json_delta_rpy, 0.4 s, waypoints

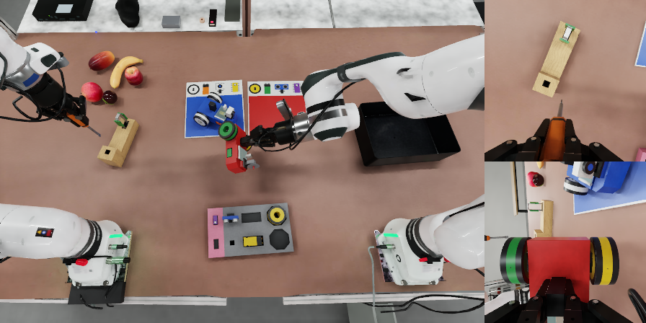R 311 18 165, -2 90 -43, 1 -43 -90, 19. L 323 509 297, -6 -8 -100, 18 -98 7, 21. Camera -56 18 936, 36 1 -93, 0 -100 -2

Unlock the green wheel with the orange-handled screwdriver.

{"right": {"rotation": {"roll": 0.0, "pitch": -0.1, "yaw": 0.0}, "grip": 0.00}, "left": {"position": {"x": -6.7, "y": 36.9, "z": -108.8}, "rotation": {"roll": 3.2, "pitch": -1.5, "yaw": -22.6}, "grip": 0.00}}
